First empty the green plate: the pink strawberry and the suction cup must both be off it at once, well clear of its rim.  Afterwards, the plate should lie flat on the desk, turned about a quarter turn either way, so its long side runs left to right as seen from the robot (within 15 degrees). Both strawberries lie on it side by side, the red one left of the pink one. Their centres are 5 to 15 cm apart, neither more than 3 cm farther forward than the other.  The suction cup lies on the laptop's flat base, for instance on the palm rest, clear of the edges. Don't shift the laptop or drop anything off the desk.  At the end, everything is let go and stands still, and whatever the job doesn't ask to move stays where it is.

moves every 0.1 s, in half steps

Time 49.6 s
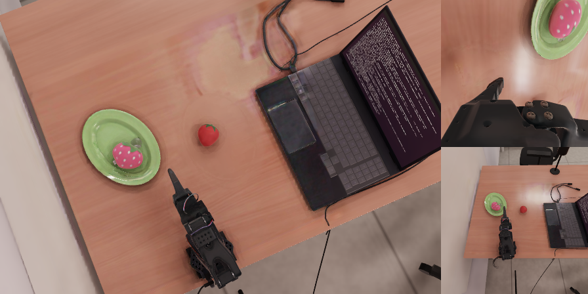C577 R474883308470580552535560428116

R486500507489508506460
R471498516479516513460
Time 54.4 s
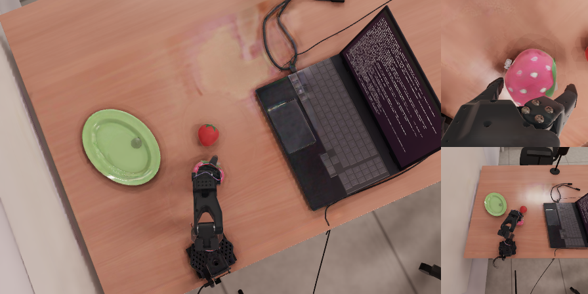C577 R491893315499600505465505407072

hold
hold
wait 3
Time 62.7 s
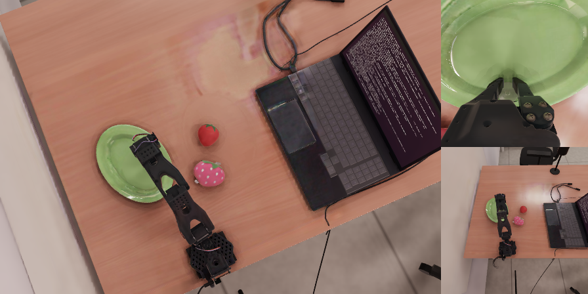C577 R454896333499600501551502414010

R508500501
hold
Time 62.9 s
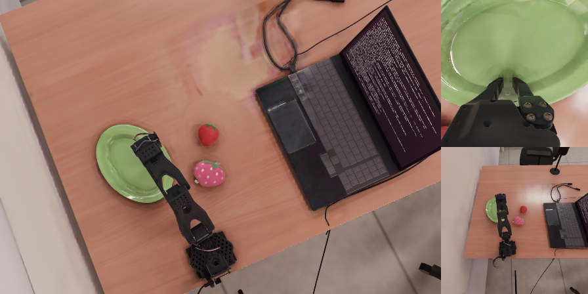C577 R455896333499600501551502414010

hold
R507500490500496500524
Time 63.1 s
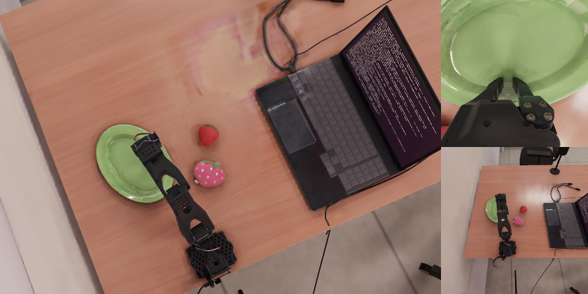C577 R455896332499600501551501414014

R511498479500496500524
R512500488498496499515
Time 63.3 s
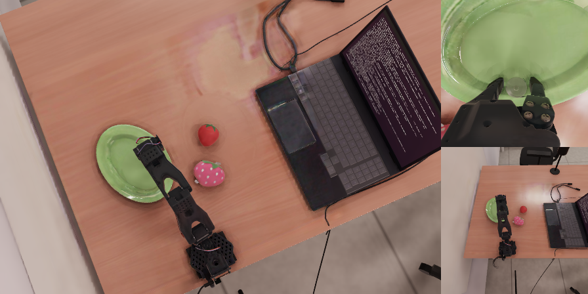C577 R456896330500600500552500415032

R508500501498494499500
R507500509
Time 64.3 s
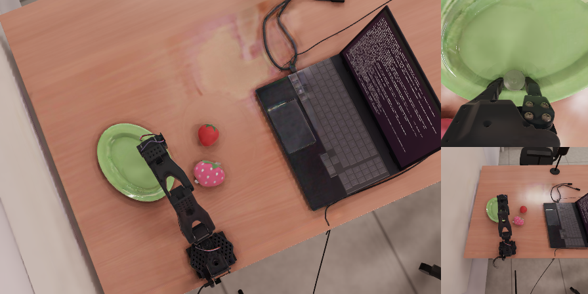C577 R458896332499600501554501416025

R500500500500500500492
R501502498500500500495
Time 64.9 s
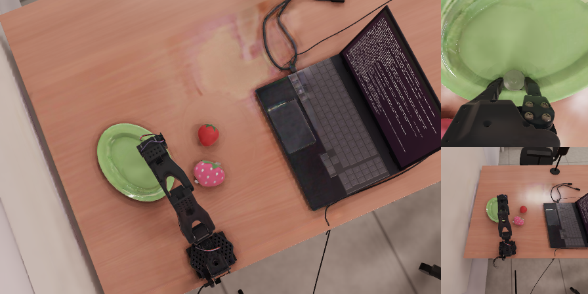C577 R458896332499600501554501416025

hold
R500476500
R500454500
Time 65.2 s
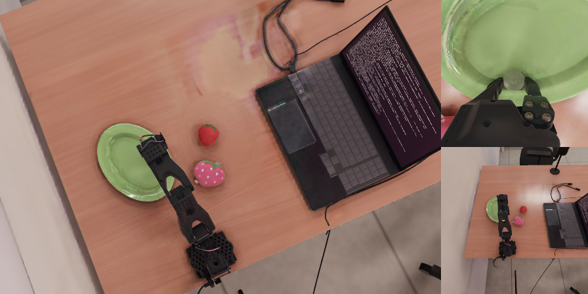C577 R459894331501600498554498416025

R522426505507514503500
R545404506514528508500
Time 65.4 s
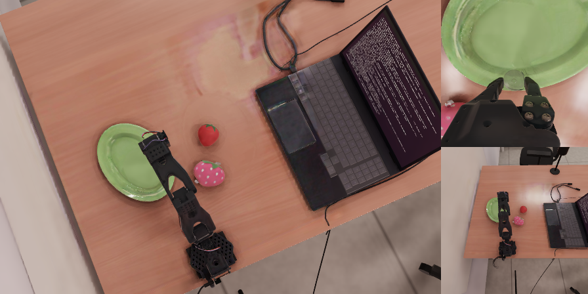C577 R462885332499600502549502413025

R587442500513550505500
R618488494507566503500
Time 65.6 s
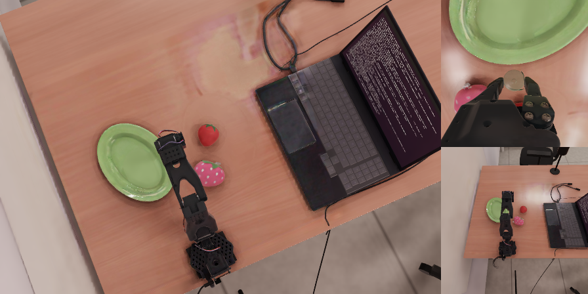C577 R473881331498600505530505405025

R629500492509570504500
R626498495514570502500
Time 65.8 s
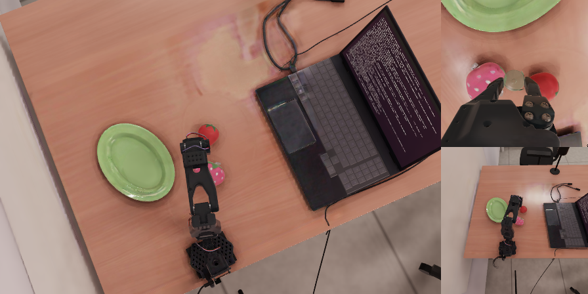C577 R487881331499600509504509401025

R626498495515572500500
R626498495516570498500
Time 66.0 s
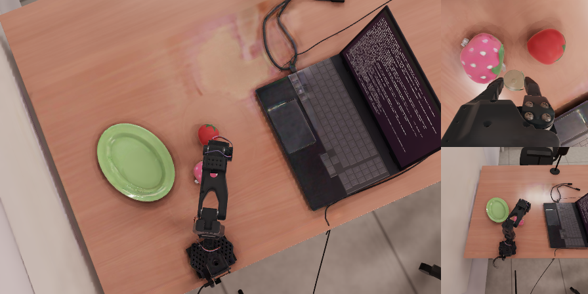C577 R501881330502599514478514403025

R628496496517570496500
R630496497515572496500
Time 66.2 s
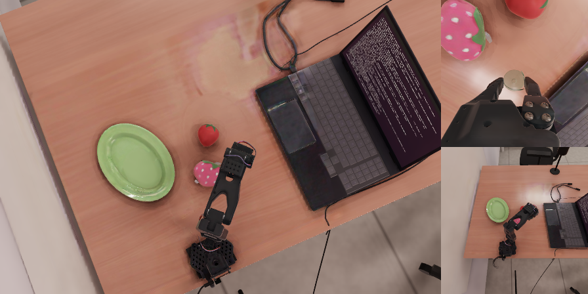C577 R515881329507598517454518413025

R632496497515572496500
R631494499518570494500
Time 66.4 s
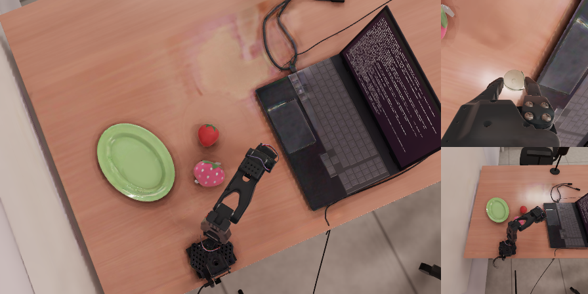C577 R529881329513597519433523430025

R630494501520568493500
R633492500520568493500
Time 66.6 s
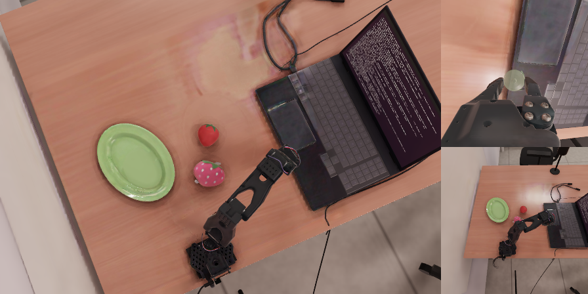C577 R543881329520596521418528450025

R591522500515548496500
R554552501510528496500
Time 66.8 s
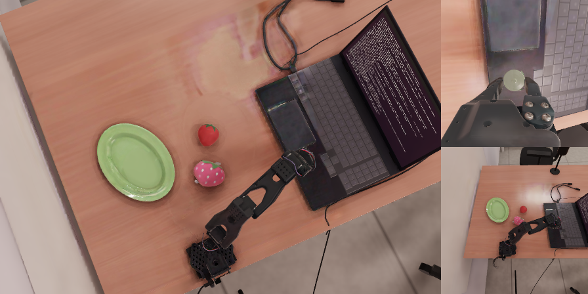C577 R551885328525595522412531464025

R522548500505512498500
R506530501
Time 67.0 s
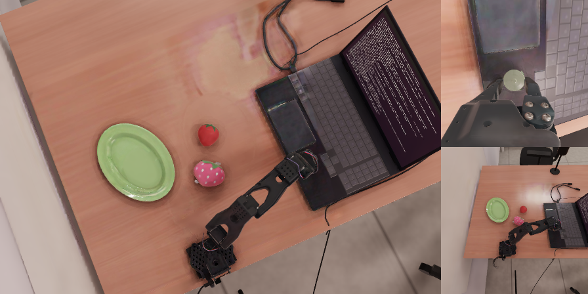C577 R553890328526594522411532467025

R500514500
hold
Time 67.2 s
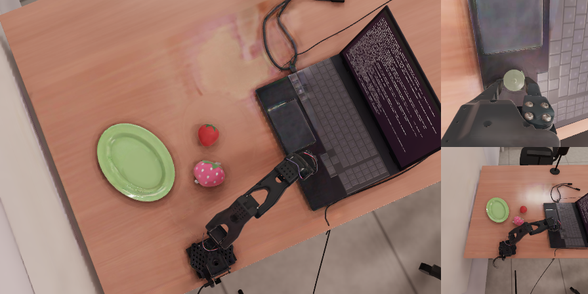C577 R553891328525594522411532467025

R501496503
R503496503
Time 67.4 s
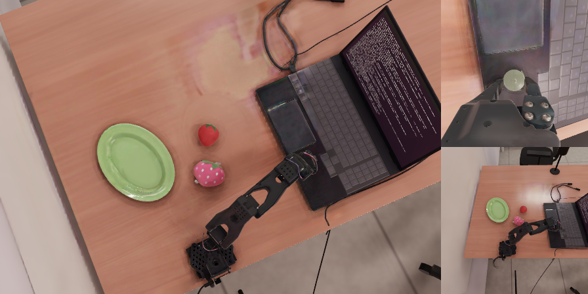C577 R552891328525594522411531468025

R501496503
hold
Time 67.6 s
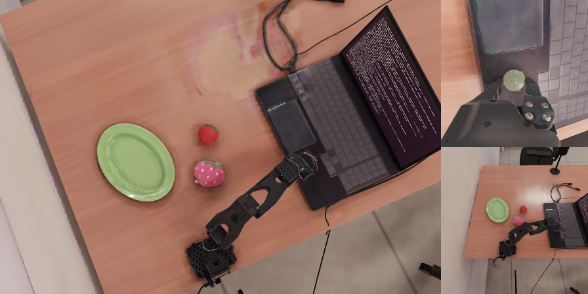C577 R552891328525594522411531468025

hold
R501498503500500500514
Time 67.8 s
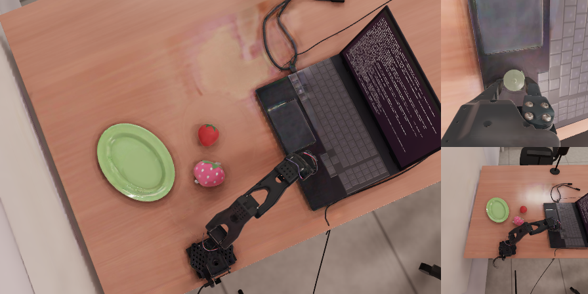C577 R553891328525594522411532468026

R502500501500498500510
R500500500500500500505
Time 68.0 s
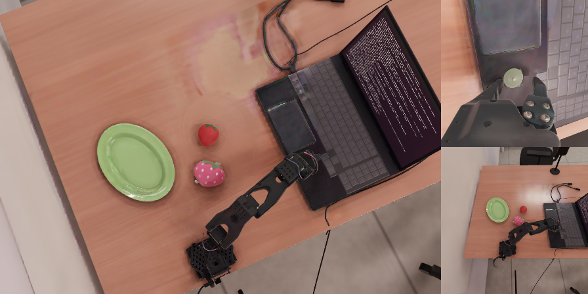C577 R553891328526594522411532468034

hold
hold
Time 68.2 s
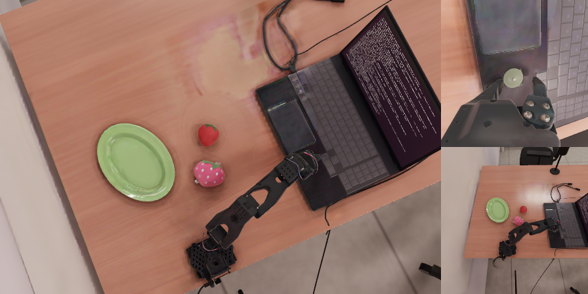C577 R553891328526594522411532468034

hold
R500478500
R498454499
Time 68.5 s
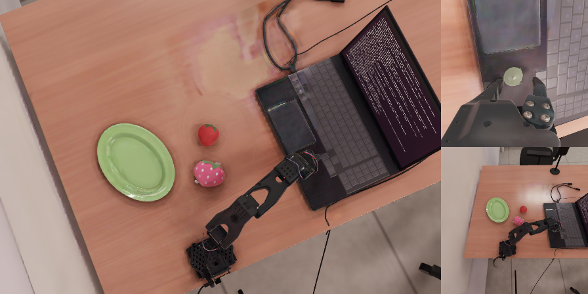C577 R552889328525595521410531468034

R451458497499490502512
R404470492498480504512
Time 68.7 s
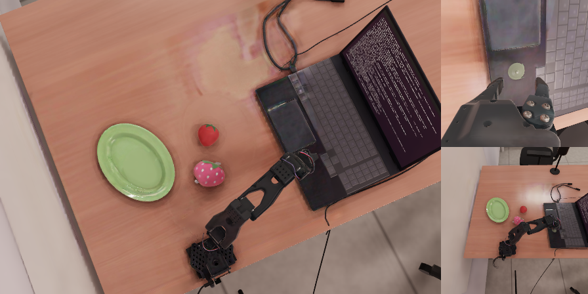C577 R546883327524595522412530465041

R375494488493476510508
R370502484493476512500
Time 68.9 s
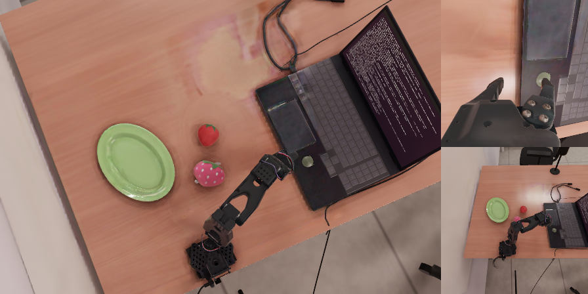C577 R533883326518596522414526456045

R370504484493474512500
R372502485493474512500
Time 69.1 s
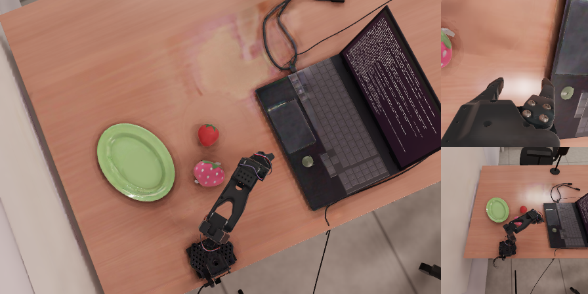C577 R519883325512597522418522448045

R371502482492474514500
R371502482493474512500
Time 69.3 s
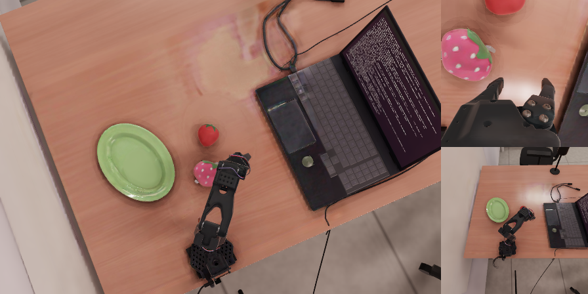C577 R505883324505598521422517440045

R373502481491474511500
R373502481487474510500
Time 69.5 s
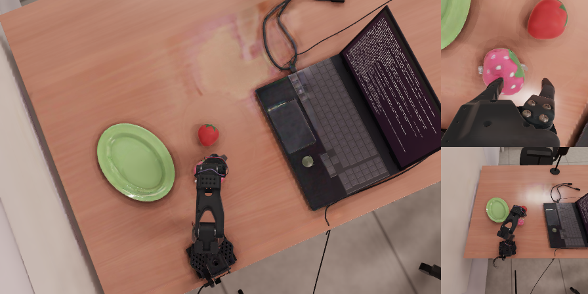C577 R491883322499598518427511433045

R373500481486474507500
R374500483488474503500
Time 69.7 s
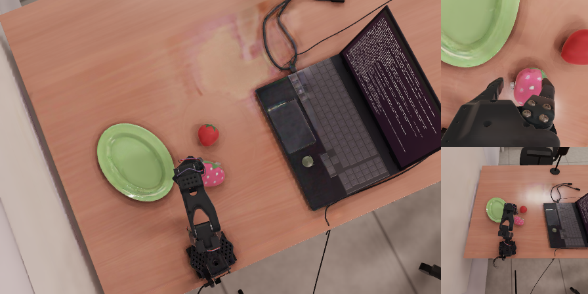C577 R477883320495599512433506426045

R374498485489474500500
R374498485490474498500
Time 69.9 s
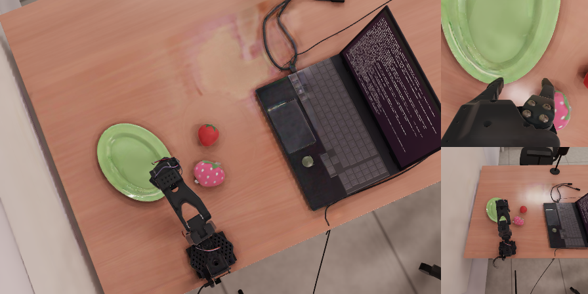C577 R463883318495600507440502420045

R374498485491474496500
R374498485493474495500
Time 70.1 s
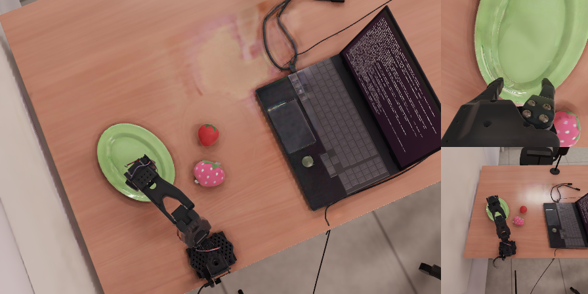C577 R450883316497600503448501414045

R383510489504478506500
R391522491511480515500
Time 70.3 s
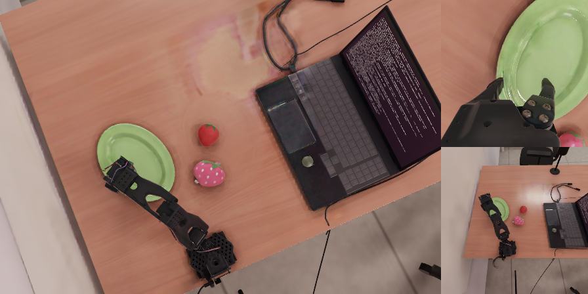C577 R438885316493600504455501411045

R442528493505488509500
R484530497500498500500
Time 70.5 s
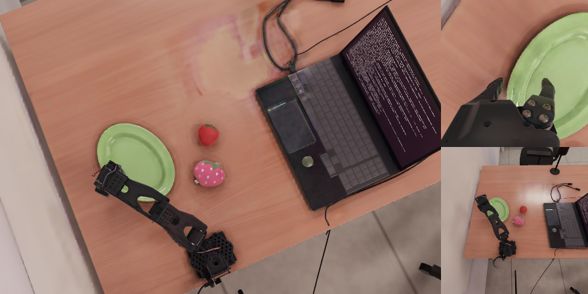C577 R433888315491600505458501409045

R498520499
R500506500
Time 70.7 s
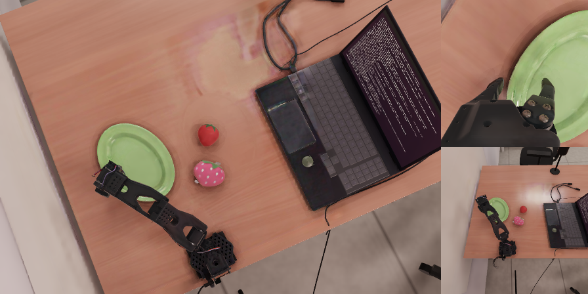C577 R434890314493600504458501409045

hold
hold
R503514503499498497500
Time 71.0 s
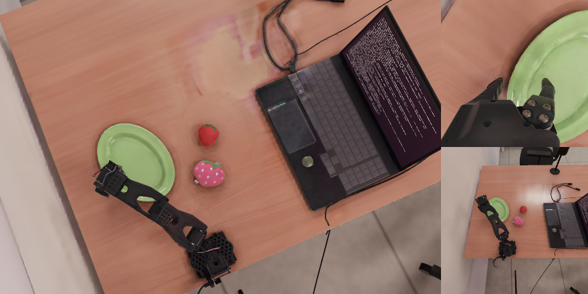C577 R434890314493600504458501409045

R505528504496498494500
R502530501496498494500
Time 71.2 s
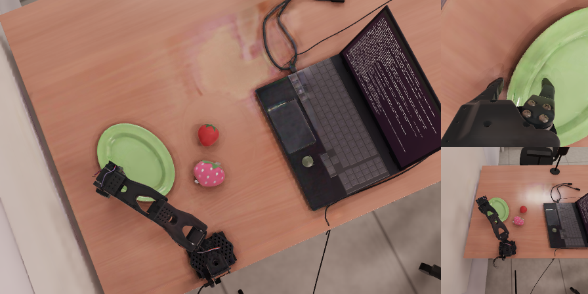C577 R434893314496600502458500409045

R498524504
R498512504
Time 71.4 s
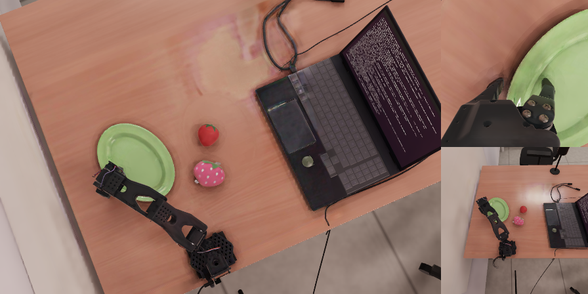C577 R434895314496600502458500409045

R501504503
R503500503501482498492
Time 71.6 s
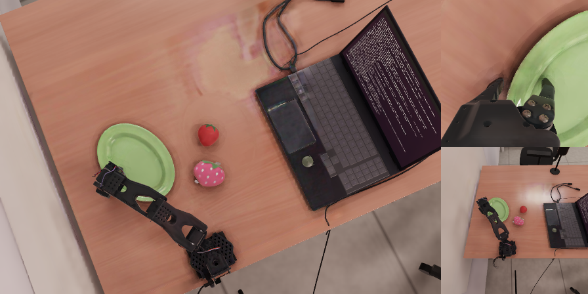C577 R434896315496600502461500408044

R505500504501468498492
R507500503500448496495
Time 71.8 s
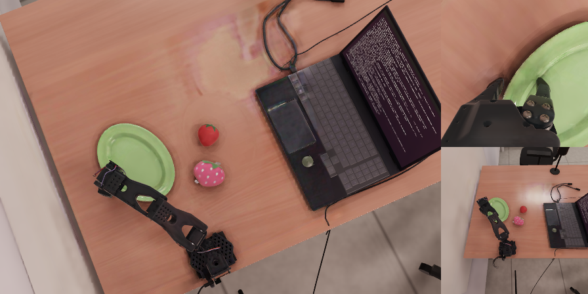C577 R434896315496600502476501403039

R513502501497428492500
R524500490496424494500
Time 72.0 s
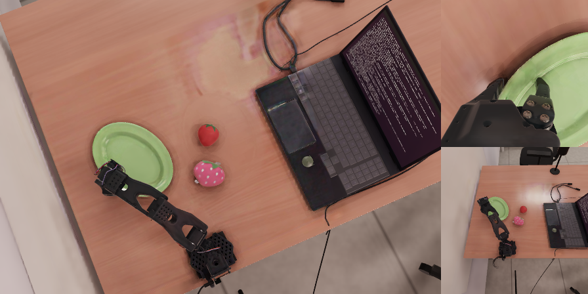C577 R435896315498600501504501400038

R537500479498424495500
R546504478497424497500
